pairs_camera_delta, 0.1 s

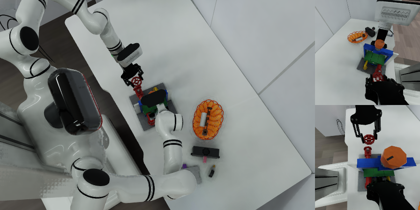R 0 29 1332, -15 -8 99, 92 -39 10, 4. L -90 -103 1311, 35 59 73, -74 65 -17, 43. Camera 1347, -1 -27 -96

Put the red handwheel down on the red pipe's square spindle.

R: rotation rx=-0.1 ry=+0.0 rz=+0.1 grip=-1 | L: position x=-4 y=+2 z=-1 rotation rx=+0.1 ry=-0.4 rz=+0.2 grip=-43
